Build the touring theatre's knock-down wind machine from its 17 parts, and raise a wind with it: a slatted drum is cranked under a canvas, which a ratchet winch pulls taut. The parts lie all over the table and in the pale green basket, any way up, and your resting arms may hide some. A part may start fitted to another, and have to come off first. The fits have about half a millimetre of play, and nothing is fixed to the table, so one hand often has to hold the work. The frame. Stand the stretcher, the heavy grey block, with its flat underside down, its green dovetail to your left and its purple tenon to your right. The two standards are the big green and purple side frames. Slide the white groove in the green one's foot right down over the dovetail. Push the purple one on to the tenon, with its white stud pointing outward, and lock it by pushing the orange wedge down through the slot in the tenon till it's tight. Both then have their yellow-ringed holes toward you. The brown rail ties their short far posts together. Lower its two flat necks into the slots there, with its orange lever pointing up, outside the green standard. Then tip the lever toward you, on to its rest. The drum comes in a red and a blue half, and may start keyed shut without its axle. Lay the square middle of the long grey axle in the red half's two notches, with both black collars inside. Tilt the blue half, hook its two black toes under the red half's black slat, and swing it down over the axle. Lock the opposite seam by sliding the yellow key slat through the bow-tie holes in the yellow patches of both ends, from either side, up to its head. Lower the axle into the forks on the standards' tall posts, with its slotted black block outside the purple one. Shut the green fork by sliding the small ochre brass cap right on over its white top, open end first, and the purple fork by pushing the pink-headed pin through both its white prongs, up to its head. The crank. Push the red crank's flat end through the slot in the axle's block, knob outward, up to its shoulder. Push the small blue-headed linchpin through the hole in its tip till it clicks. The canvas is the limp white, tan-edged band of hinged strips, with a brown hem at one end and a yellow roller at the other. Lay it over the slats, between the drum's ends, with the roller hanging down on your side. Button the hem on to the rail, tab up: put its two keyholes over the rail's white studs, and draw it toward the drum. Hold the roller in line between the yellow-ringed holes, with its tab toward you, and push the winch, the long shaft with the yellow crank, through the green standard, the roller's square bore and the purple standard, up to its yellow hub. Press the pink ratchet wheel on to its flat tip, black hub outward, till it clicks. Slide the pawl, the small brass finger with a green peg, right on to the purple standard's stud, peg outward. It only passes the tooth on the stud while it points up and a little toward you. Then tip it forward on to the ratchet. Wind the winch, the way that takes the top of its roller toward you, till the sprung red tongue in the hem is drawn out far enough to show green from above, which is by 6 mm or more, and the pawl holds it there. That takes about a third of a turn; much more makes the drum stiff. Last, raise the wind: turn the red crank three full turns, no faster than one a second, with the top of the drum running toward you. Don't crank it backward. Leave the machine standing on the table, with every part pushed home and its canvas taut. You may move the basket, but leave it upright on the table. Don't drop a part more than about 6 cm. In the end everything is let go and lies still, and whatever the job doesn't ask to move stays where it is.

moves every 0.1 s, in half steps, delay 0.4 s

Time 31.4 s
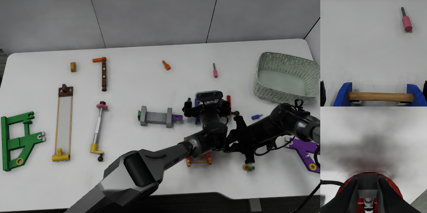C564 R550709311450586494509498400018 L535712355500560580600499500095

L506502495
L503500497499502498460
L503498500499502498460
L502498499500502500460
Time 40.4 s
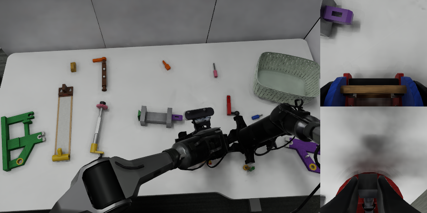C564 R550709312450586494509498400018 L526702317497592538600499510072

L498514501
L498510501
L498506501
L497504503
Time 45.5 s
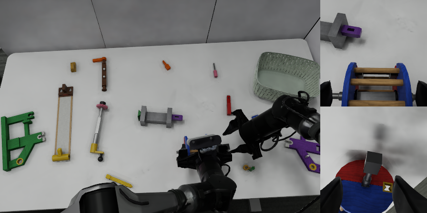C564 R550700312457590494532509406049 L525693309493571570599499510081

R440446510545436491500 L361442538474498509500
R437442509546436492500 L359444523474502504519
R434438506544436493500 L356446513474504501519
R429446503544436493500 L357446502476506500509
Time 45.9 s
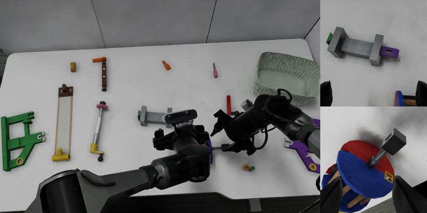C564 R540695312466594497568522431049 L503682320484579559598507516081

R425456501544436493500 L362446492478508495500
R415478499544436493500 L364448477481512493500
R409494499542434493500 L365450466484514490500
R401510493539434493500 L370452451490516488500
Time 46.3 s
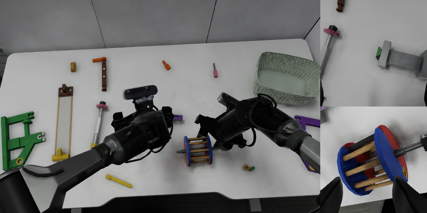C564 R530689312471595506590530467049 L478674325481586547598511518099

R399518487537434494500 L377452442495518485500
R397518478539434496500 L386454429504522486500
R394516472537432497500 L394454420510524487500
R392516461537432500500 L413458411518526490500
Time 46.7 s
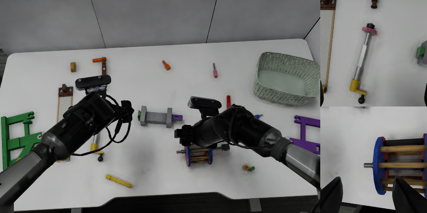C564 R518689310472595514596528504049 L456667322485591540598509516099

R390516452535430501500 L429462408525528492500
R391514441535430504500 L465474438520522496500
R393514434535430504500 L495482473513518500500
R395512421532430507500 L510488494507512499500
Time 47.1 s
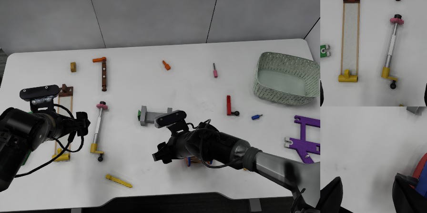C564 R501696304469593520585518549049 L432659309495591542600501509099

R397512414532430509500 L509490498504508499500
R428500441522454507500 L510490499506508498500
R457488474512478508500 L510490499506508498500
R476482497507494508500 L509492498504506499500
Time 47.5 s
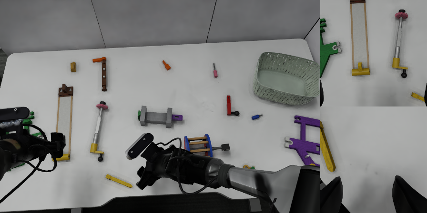C564 R486702292461590521558506581049 L427657302499588548600499503099

R483480504504498507500 L504494499
R485480505502500506500
R487482503501500507500
R490486503
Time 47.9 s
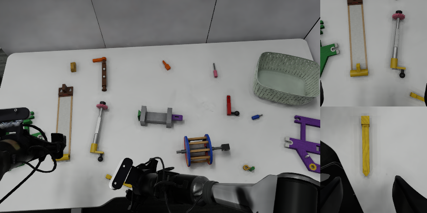C564 R479705284456588520540500592049 L427657301501587549600499501099

R494490502
R494490500
R497492500
R497494500
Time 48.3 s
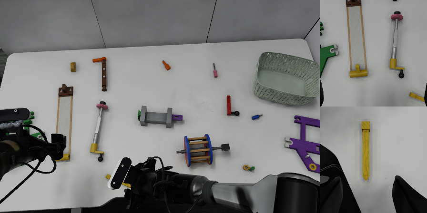C564 R477704285455587520539499592049 L428656301501587550600499500099

R500496500
hold
hold
hold
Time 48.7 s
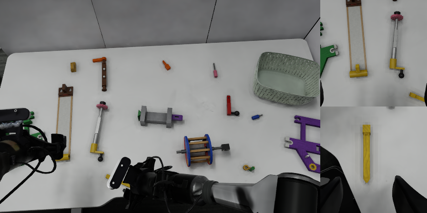C564 R477703285454586520539499592049 L428656301501587550600499500099

hold
hold
R490520506500500500483
R476538512500500503483
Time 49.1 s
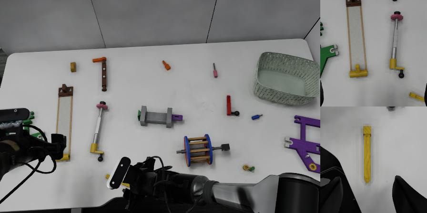C564 R477703285453586520539500592049 L428656301501587550600499500099

R468554515500500503491
R469560513
R478544508
R482536510
R482534510
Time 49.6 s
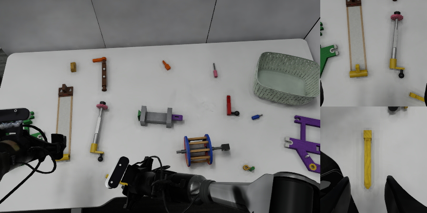C564 R474705285451585520539500592033 L428656301501587550600499500099

R484534509
R488532508
R490528506
R492526507
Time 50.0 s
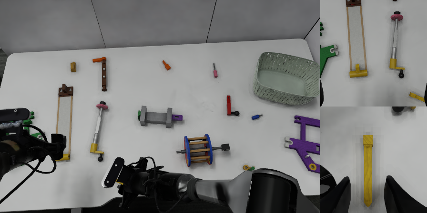C564 R470712287451585520539501592033 L428656301501587550600499500099

R494522505
R494522505
R492524507
R495520507
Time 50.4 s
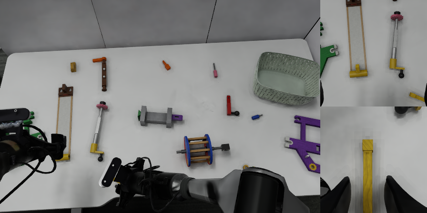C564 R468716288451585520539501592033 L428656301501587550600499500099

R498516504
R503512503
R503512503
R501512502
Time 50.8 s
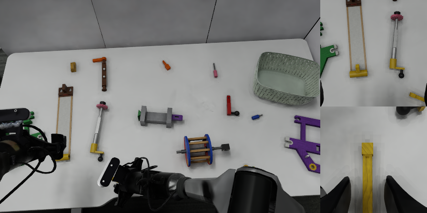C564 R466717288451585520539501592033 L428656301501587550600499500099

R503512503
R501510502
R501504502500500500468
R500502500501500502468
R500500500501500502483
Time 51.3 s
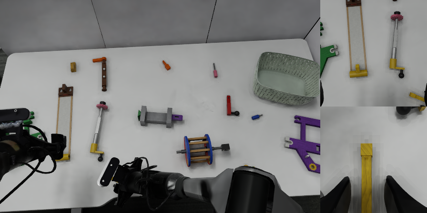C564 R466719288451585520539501592033 L428656301501587550600499500099

R502502499500500500492
R503504497499500498492
R505504496499500498492
R503502497
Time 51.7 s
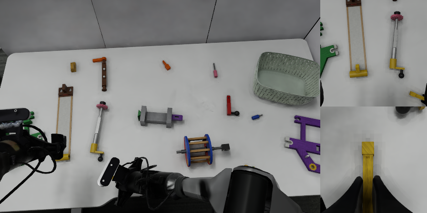C564 R466719289451585521539501592009 L428656301501587550600499500099

R504502499
R504502499
R504502499
hold
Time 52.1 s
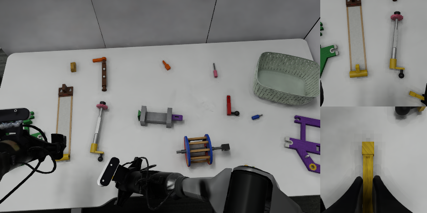C564 R466719289451584521539500592009 L428656301501587550600499500099

hold
hold
hold
R501474502 L480500538518504518460
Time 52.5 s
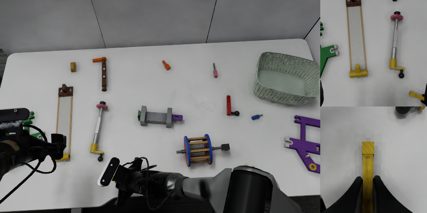C564 R466719289451585520539501592009 L428656301501587550600499500099

R503446503503498500492 L459498575535506538460
R521418516511490501492 L462494596549516548460
R537398531520482501492 L477488599553524549477
R561394543530474498492 L512484590552536545491
R576396548536468496492 L539486582546544542500
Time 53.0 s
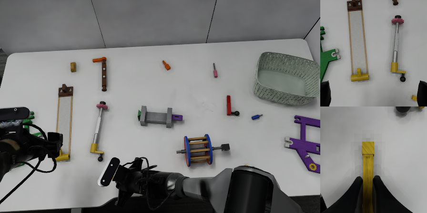C564 R467718289452585520539501592009 L426655304498584555600503499075

R589400545542466493492 L572490565543554534500
R595400540544464493492 L593496550539560530500
R601406532546462492492 L638512519535580525500
R606410528549460490492 L674526493531596524500
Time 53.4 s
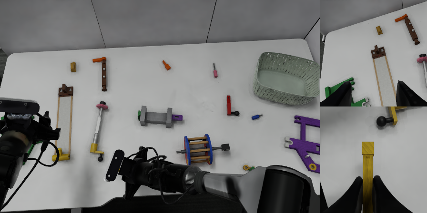C564 R475700295449582525527487596009 L424651321489557581593534489043

R611418518549462487492 L653532479520584517500
R614426513551462485492 L616530472510566512500
R575452507533476490492 L607542450501562507500
R534476503519486494492 L617552428498570507500
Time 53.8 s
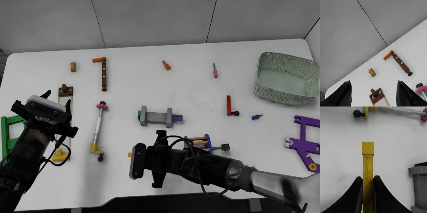C564 R490686300446578532508466594009 L440649327511539591580551468043

R508490501 L621564404494574505500
R501494502 L615568388488576505500
R501494502 L600570374485576505500
R500494500 L588570363480574504500
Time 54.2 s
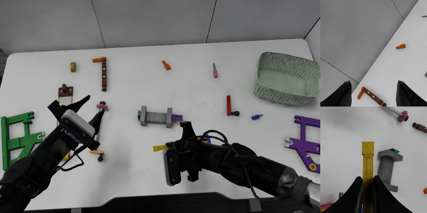C564 R506676303444573540488445583009 L461653323544534583557561445043

R498494501 L556552402484550503500
L527534445489526502500
L507522481491508502500
L502518490491502502500
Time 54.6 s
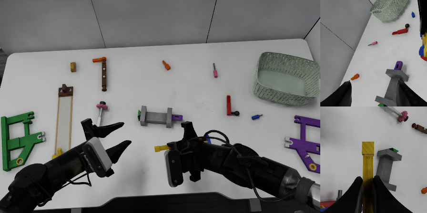C564 R507675303444573540486445582009 L479662306574537557528560425043

L501518492493502501500
L501518492493502501500
L502514493
L500508497
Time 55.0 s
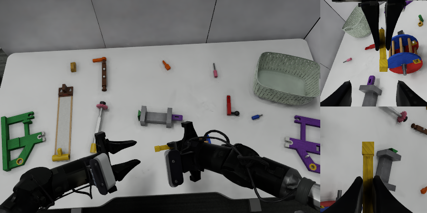C564 R507675303444573540487444582009 L484665298581539543515558420043

hold
hold
hold
hold
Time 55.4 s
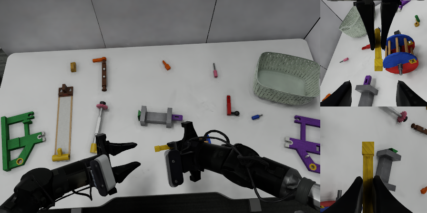C564 R507675303444573540487444582009 L484666297582540542514556419043

hold
L519512510502500499484
L534520518500500497484
L530518519502498499492
L525516523
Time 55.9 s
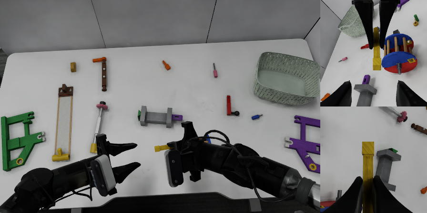C564 R507675303444573540487444582009 L484667297582540542514556418043

L524512522
L523510520
L521504521
L520500520504498499500
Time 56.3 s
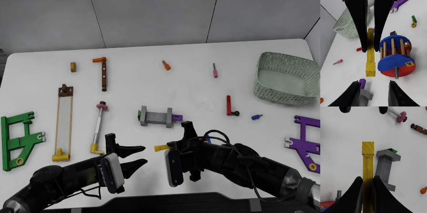C564 R506675303444572540487444582009 L490671298583540540513554417026

L518498518
L513498515
L515496514
L516496513
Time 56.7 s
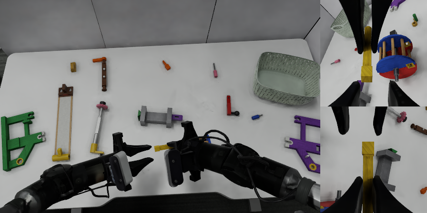C564 R506675303444572540487444582009 L493674300582541540513554417026

L513494512
L509492511
L505492509
L502492509
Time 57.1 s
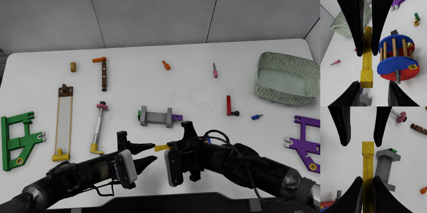C564 R506675303444572540487444582009 L495675301582541540513555417026

L502494509
L501494507
L501494507
L501496504502500499474
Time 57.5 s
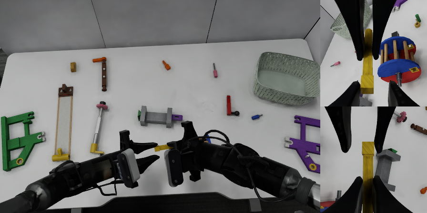C564 R506675303444572540487444582009 L496675302582540540513555417026

L501498502500500497474
L500500500500500497489
L499500498499500498490
L499500498499500498490
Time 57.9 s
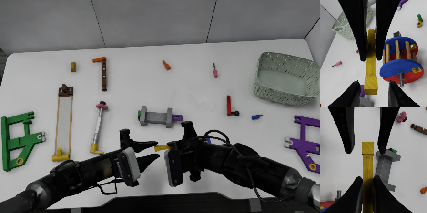C564 R506675303444573540487444582009 L497674302582540541514555418019

L500500497499500498490
L499498498
L497498497
hold
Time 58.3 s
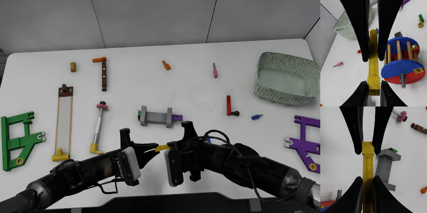C564 R507675303444573540487445582009 L497674303582540541514556418011

hold
hold
L499500496
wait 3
R500500500500500500514
R500500500500500500512
R501500502500500500508
hold
